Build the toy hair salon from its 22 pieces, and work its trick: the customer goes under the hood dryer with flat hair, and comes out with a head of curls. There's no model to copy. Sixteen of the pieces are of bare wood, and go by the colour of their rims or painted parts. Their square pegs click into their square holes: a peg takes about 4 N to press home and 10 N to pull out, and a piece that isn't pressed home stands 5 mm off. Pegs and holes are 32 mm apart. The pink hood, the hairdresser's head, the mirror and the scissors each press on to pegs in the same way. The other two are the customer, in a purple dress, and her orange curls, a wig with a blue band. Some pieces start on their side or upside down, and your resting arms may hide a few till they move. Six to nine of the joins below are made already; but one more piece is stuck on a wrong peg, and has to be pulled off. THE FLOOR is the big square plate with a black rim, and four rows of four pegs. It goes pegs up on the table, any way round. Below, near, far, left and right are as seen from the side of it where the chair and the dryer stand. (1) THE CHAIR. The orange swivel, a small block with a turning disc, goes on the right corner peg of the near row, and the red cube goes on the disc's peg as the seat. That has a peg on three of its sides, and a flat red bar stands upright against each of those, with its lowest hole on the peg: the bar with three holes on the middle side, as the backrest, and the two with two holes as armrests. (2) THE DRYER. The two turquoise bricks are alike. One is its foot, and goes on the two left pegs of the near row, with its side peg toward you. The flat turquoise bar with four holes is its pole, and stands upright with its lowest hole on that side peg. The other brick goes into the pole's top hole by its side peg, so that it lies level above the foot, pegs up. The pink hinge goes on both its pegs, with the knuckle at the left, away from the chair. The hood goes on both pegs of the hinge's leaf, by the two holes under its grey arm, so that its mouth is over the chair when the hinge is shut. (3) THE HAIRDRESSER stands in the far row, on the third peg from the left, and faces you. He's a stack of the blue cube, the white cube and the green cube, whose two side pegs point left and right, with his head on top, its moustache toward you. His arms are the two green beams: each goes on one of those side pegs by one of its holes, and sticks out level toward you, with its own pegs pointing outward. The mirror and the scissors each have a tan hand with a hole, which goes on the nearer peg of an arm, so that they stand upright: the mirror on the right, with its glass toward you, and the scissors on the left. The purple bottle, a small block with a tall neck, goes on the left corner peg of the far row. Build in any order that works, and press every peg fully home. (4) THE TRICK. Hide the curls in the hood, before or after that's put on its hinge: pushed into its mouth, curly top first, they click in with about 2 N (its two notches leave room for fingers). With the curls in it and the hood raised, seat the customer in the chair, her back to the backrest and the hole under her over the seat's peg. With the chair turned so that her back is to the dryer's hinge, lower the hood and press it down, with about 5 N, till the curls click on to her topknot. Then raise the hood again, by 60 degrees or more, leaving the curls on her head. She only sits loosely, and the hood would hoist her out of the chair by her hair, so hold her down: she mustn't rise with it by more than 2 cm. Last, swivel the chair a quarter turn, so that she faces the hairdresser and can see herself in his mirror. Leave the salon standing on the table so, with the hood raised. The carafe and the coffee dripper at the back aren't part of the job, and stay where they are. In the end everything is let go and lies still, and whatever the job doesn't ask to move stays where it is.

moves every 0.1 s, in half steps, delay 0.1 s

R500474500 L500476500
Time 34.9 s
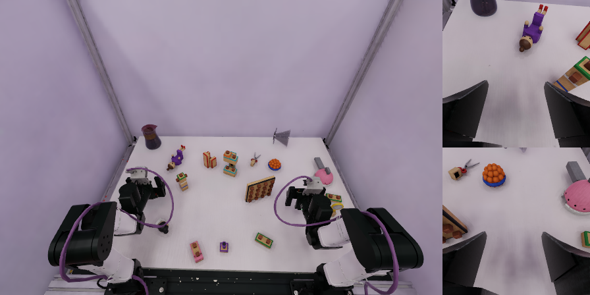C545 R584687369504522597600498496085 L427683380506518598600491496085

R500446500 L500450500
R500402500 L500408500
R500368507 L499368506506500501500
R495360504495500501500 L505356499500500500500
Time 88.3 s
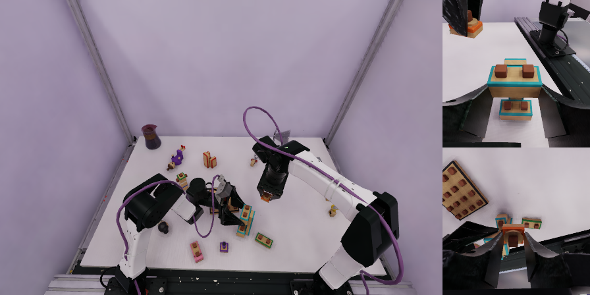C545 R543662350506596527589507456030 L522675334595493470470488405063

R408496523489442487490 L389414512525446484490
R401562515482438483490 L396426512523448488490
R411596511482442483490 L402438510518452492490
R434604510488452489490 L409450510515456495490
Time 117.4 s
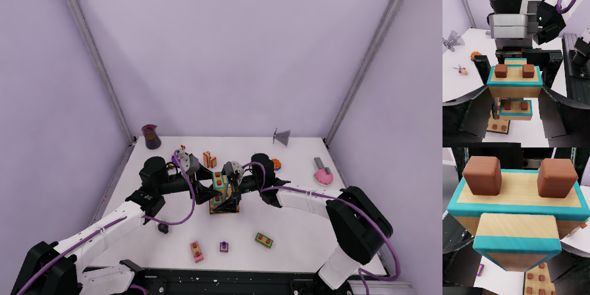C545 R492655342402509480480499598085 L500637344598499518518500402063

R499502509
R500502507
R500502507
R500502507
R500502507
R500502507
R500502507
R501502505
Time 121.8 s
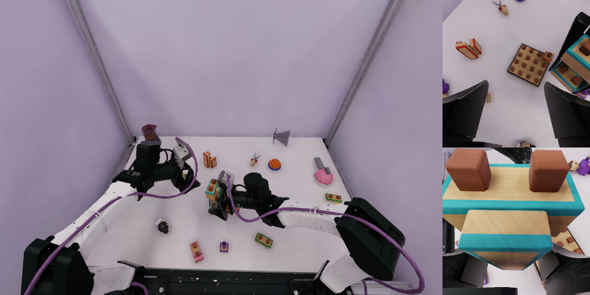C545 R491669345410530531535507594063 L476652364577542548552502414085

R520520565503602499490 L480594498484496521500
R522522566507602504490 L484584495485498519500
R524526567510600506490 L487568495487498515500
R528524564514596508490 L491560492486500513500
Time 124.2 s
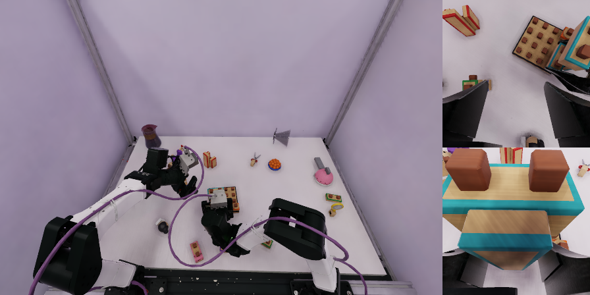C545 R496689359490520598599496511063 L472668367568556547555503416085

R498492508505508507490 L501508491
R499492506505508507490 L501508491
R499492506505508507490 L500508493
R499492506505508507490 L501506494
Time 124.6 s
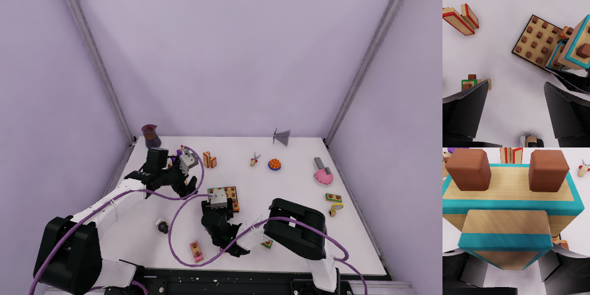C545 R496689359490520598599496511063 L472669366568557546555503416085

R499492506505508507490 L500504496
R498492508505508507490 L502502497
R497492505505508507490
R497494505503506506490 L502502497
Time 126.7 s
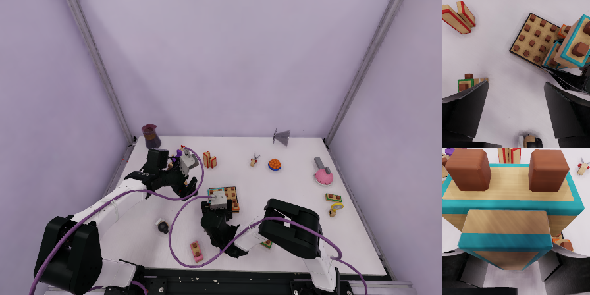C545 R496691359493518598600498508063 L472669365569557545554501416085

hold
hold
hold
R501498503
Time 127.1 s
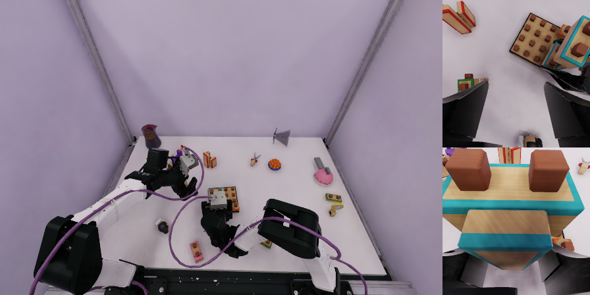C545 R495691359492518598600499508063 L472669365569557545554501416085

R501496503
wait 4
R503502502
R502506504
R503508502
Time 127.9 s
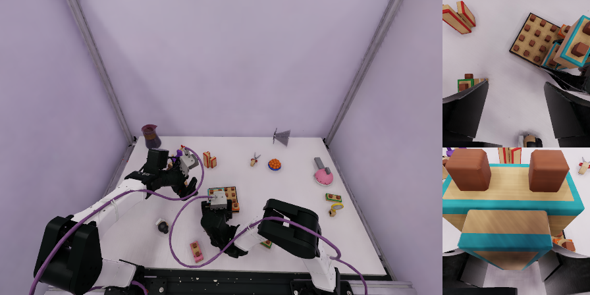C545 R495691359492517598600500508063 L472669365569557545554501416085

R503512502
R506516501498500496490
R507522500497500494490
R512542495494498487490
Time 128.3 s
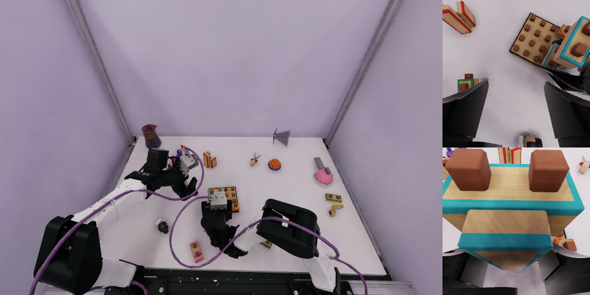C545 R495691359493517598600500507063 L472669365569557545554501416085

R517560491490496481490
R523576488485494473490
R528588484482492467490
R531598479479490460490
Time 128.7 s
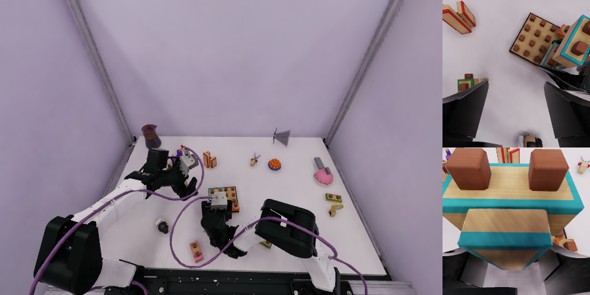C545 R495691360494515599600502506063 L472669365569557545554501416085

R534600478477490459490
R537608475477488457490
R538612474475488456490
R542616471474488453490
R545622470472488452490
R546626469472486449490
R549632466470486448490
R549632466470486448490
R549630466470486448490
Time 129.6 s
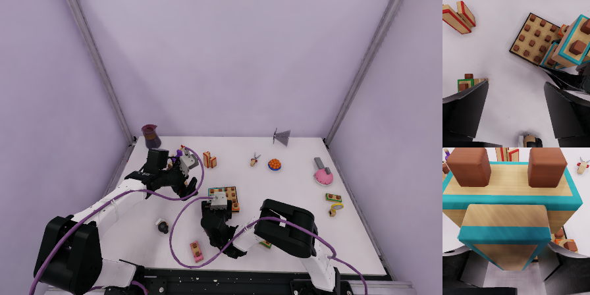C545 R495691360495515599600502505063 L472669365569557545554501416085

R549630466470486448490
R549630466470486448490
R549630466470486448490
R549630466470486448490
R549630466470486448490
R549630466470486448490
R549630466470486448490
R549630466470486448490
R549630466470486448490
R549630466470486448490
R549630466470486448490
R500500500500500500490
hold
R501506498
R501508498
R503508495499496495490
R505508491498494492490
R505508491498494492490
R505508491498494492490
R504508493498494492490
R504508493498494492490
R504508493498494492490
R504508493498494492490
R504508493498494492490
R504508493498494492490
R503506495499496495490
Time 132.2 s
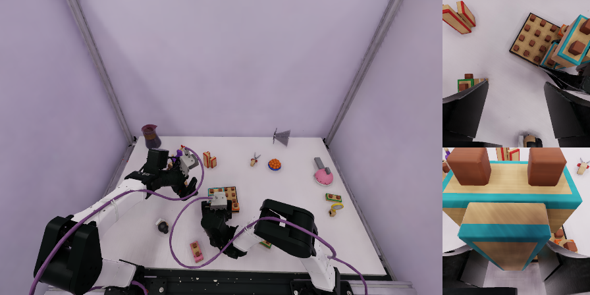C545 R495691360494515599600501506063 L472669365569557545554501416085

R503506495499496495490
R503506495
R503506495
R503506495
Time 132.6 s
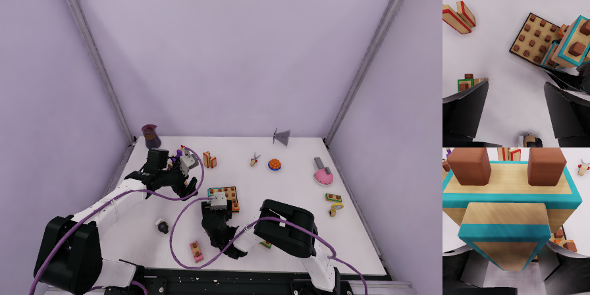C545 R495691360493515599600500507063 L472669365569557545554501416085

R502506497
R502506497
R502506497
R502506497
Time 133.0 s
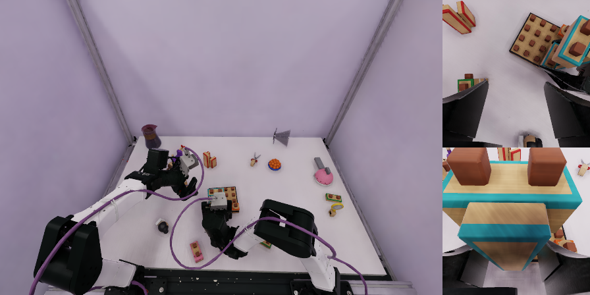C545 R495691360493515599600500507063 L472669365569557545554501416085

R502506497
R502506497
R504506498
R504506498
R504506498
R504506498
R501506498
hold
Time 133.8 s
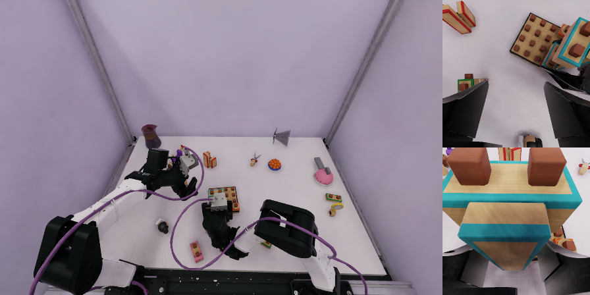C545 R496693359492516598600498509063 L472669365569557545554501416085

R498496503
R498494503
R499478506504506509490
R498458508507510516490
R501460510508510514490
R504462514508510514490
R493466505507504516490
R481468496504500516490
R495470504505504515490
R511472513506510510490
R500476504505506512490
R485478494503500511490
R501480503504504509490
R511482509503508506490
R516482512503510506490
R508484507503506506490
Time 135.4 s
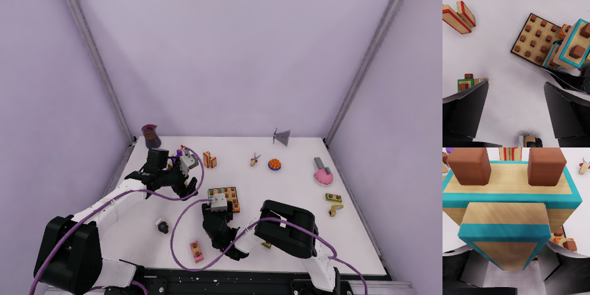C545 R496693359491516598600498509063 L472669365569557545554501416085

R499484502502504508490
R494484499502502508490
R489486496502500508490
R489486496502500508490
R493488500500502507490
R498490503501504505490
R500492507502504504490
R499492506502504504490
R499490506501504505490
R499490506501504505490
R499490506501504505490
R499492506502504504490
R499492506
R499490506502504504490
R499490506501504505490
R499490506501504505490
R499490506501504505490
R499490506502504504490
R499490506502504504490
R499492506
R499492506
R499492506
R499490506502504504490
R499490506502504504490
R499490506
R499492506
R499492506
R499492506
R499492506
R499492506
R499492506
R499492506
R500492504
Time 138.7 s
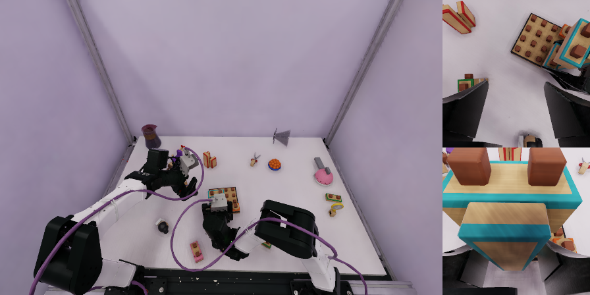C545 R496693359492516598600498509063 L472669365569557545554501416085

R498494503
hold
hold
hold
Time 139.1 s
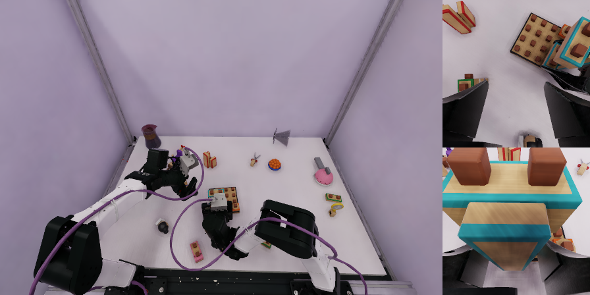C545 R496692359493515599600498508063 L472669365569557545554501416085

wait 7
R507506504498502499490
R515510506
R503508502498498499490
R490506497498494503490
R502514497498498496490
R515520497496500491490
R504516498498496496490
R489510498497494501490
R504516498498496496490
R519522499496500491490
R504518500496496495490
R491514499497494501490
R488512500497494501490
R500516500498496496490
R508518498497498494490
R514520499496498491490
R520522498496500491490
R520524498497500489490
R515522495496498491490
R509520492495498493490
R503518490496496495490
R503518490497496494490
R505518491497496494490
R507518492497498494490
R508518493497498494490
R508518493497498494490
R507518495497498494490
R508518493497498494490
R508518493497498494490
R507518495497498494490
R507518495497498494490
R508518493497498494490
R507518495497498494490
R507518495497498494490
R508518493497498494490
R508518493497498494490
R508518493497498494490
R507518495497498494490
R507518495497498494490
R507518495497498494490
R507518495497498494490
R507518495497498494490
R507518495496498495490
R507516495496498495490
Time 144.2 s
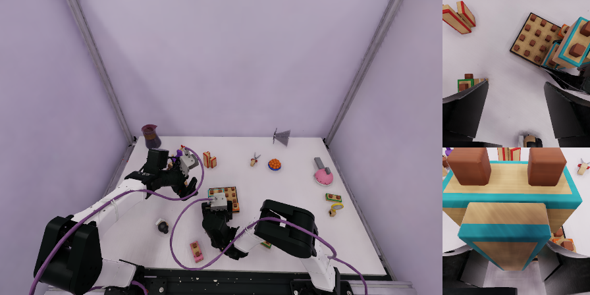C545 R496692359493516599600498508063 L472669365569557545554501416085

R505512496
R505512496
R505512496
R505512496
R505512496
R511534493494496490490
R516554488491496483490
R516554488491496483490
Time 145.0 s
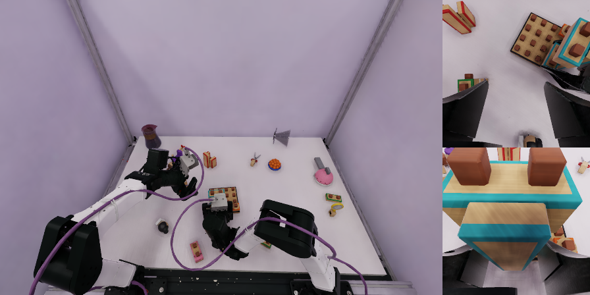C545 R496693359492516598600499508063 L472669365569557545554501416085

R521568484487494474490
R526580483484494468490
R530590480481494464490
R533590479482494462490
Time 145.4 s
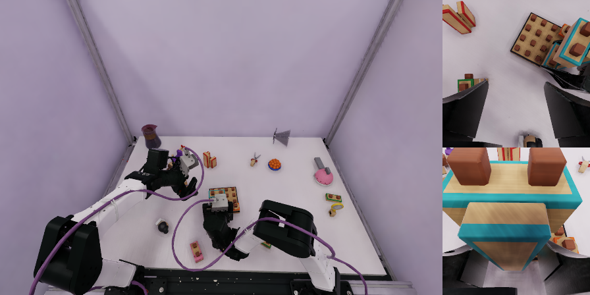C545 R496693359492515599600500508063 L472669365569557545554501416085

R535594479481492461490
R536594477480492459490
R539598476479492456490
R539604472477490452490
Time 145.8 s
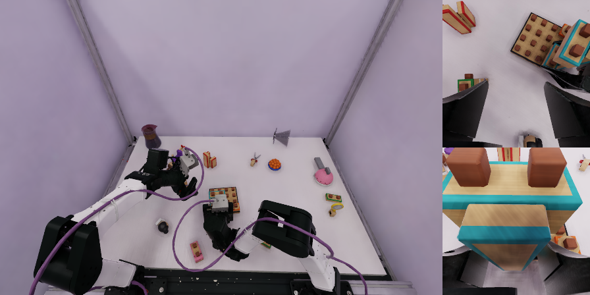C545 R496694359492515598600500508063 L472669365569557545554501416085

R542610471476490449490
R545614470474490448490
R545614470474490448490
R545614470474490448490
R545614470474490448490
R545614470474490448490
R545614470474490448490
R545614470474490448490
R545614470474490448490
R546614469474490448490
R546614469474490448490
R547620467473490443490
R551626467470490439490
R552626465470490439490
R551626467469490438490
R551626467468490435490
R551626467468490435490
R551626467468490435490
R552626465469488438490
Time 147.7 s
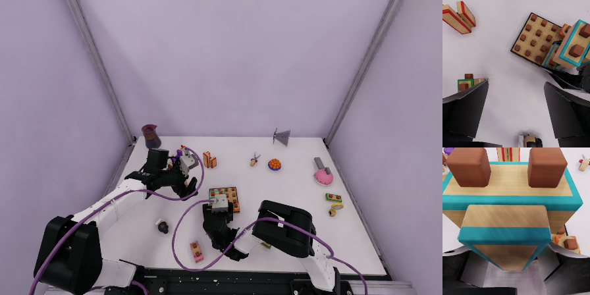C545 R496694359493516598600500507063 L472669365569557545554501416085

R552626465472488440490
R552626465472488440490
R550626464471488442490
R552626465471488442490
R552626465472488440490
R552626465472488440490
R552624465471488442490
R552624465471488442490
R552624465471488442490
R549624466471488442490
R541598473477490452490 L480492498
R533572479481494464490 L461486496
R525548484488496477490 L443482490499502502500
R515524490494498487490 L429476487
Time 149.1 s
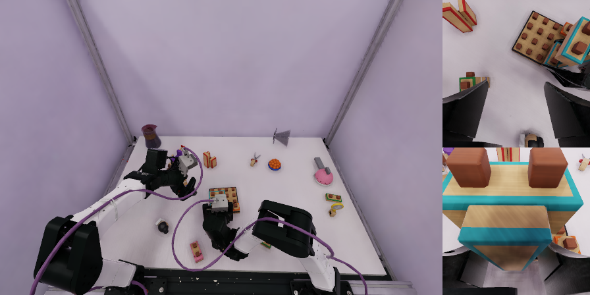C545 R496694359493516598600500507063 L470670366568558546555501416085

R506498497498500499490 L434474483
R497474505504504509490 L442478480501508498500
R498476503504502509523 L453484478499508497500
R496478502502502508523 L460488477499510497500
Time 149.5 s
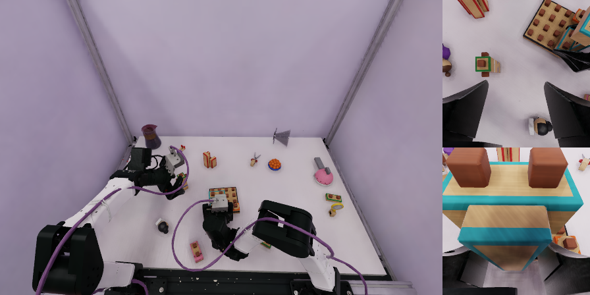C545 R496694359493516598600500507063 L458668366566559547557502418085

R496478502502502508522 L467486481500508496500
R496476502502502508500 L472484484501508494500
R498474499501502505500 L486484485501508494500
R498472496 L496482486501508494500
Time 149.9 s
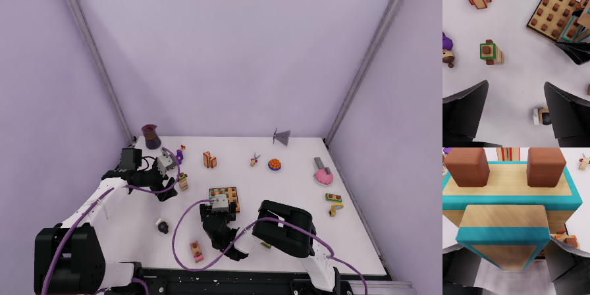C545 R496694359493516598600500507085 L452669364566559547556502417085

R500470493501500503500 L504482489500506496500
R501464494 L505482491500506496500
R502462489501500503500 L504482493500504496500
R499460486 L504482493500504496500
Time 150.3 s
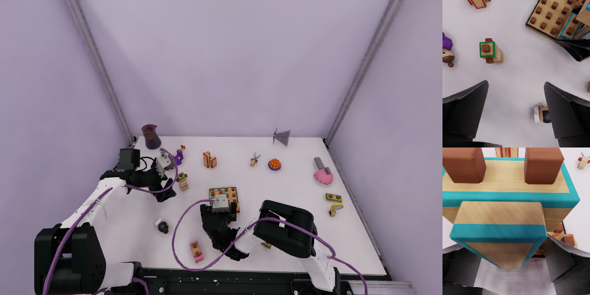C545 R497695358493517598600499507085 L451669364567559546555502417085

R497460477498500503500 L504484493500504496500
R496460470494500503500 L504484493500504496500
R498458467492500502500 L504484493500504496500
R501458466491502504500 L504484493499502495500
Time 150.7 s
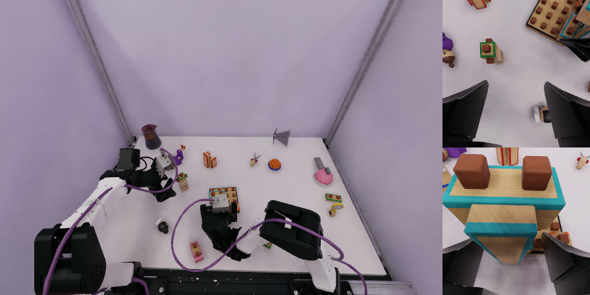C545 R497692356493520598600498508085 L451668364567559546555503416085

R503460467489504503500 L504484493499502495500
R503464467490506501500 L504486493
R501458466487508502500 L502490492
R498448467487510502500 L502490492
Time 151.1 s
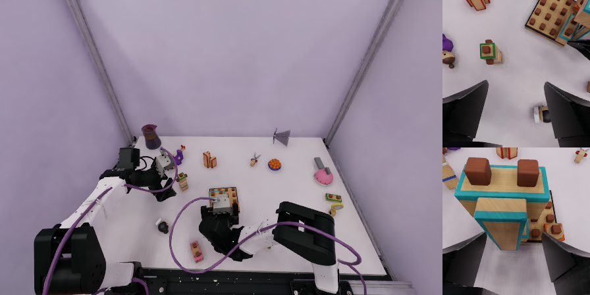C545 R499691351493527596600497508085 L451668364567558545554502416085

R498438467486512504500 L501490494
R504432465488514505500 L501490494
R509430468488516505496 L503490495
R511428472489516503500 L503490495
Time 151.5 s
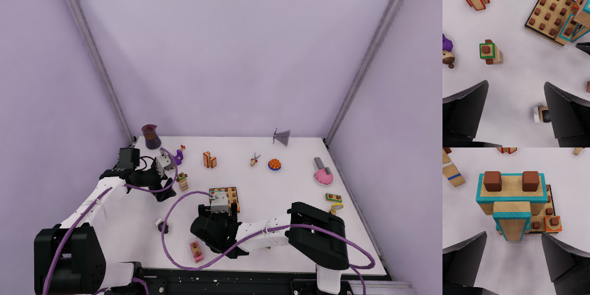C545 R497685347496535594600499504084 L452668364567558545554502416085

R514416483493518500500 L501490494
R513406489496518500500 L501490494
R513400501496518500500 L501490494
R516398509497516498500 L503490495
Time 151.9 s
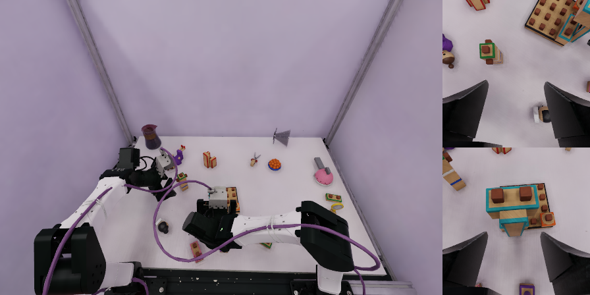C545 R497677346503541591600500497081 L452668364567558545554502416085

R519404532489514496500 L501490494
R522414554481510493500 L502490497
R521436593469500494500 L502492497
R517466618462486494500 L501492498
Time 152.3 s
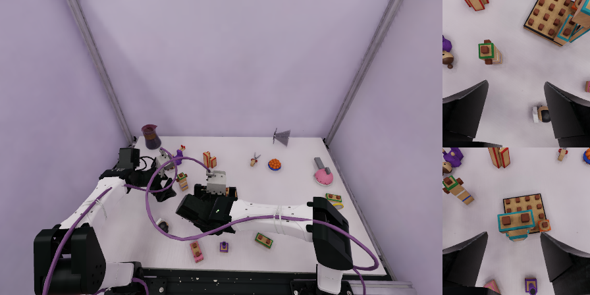C545 R496662351507545589600504491081 L452668363568558545554502416085

R508494631461468491494 L499492497
R493504632466452494494 L501492498
R474512633480436502494 L501492498
R460512634494426510500 L501492498
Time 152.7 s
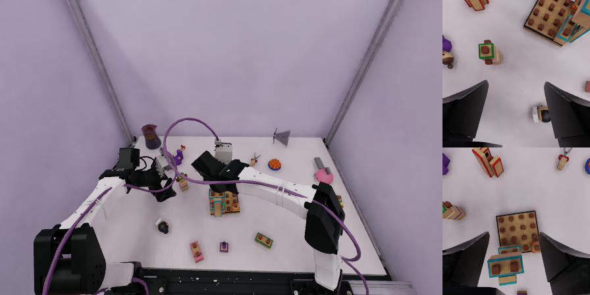C545 R502662373503562579600501495076 L452668363568558545554502416085

R452532627510420515500 L501492498
R447550620522418517500 L501492498
R448570599532420516500 L499492497
R446574589538426517500 L499496497
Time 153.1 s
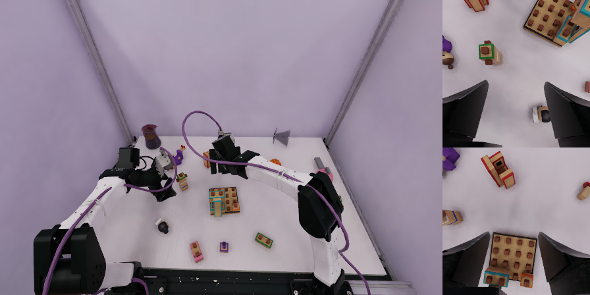C545 R503672391478565573597506524074 L452667363568558545554502416085

R445556579547432518500
R447536580553438521500
R449516577555444520500
R455506574556450519500
